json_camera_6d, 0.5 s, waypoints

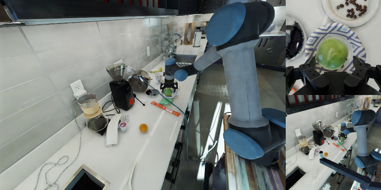R 225 -27 1001, 10 73 68, 99 -2 -14, 85. Camera 591, -8 -84 -54
{"arm": {"position": [0.225, -0.027, 1.001], "rotation": [0.088, -0.685, 0.723, 0.991, -0.016, -0.136], "gripper": 0.085}}

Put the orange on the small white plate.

{"arm": {"position": [0.204, -0.056, 0.882], "rotation": [-0.205, -0.656, 0.727, 0.977, -0.178, 0.115], "gripper": 0.085}}
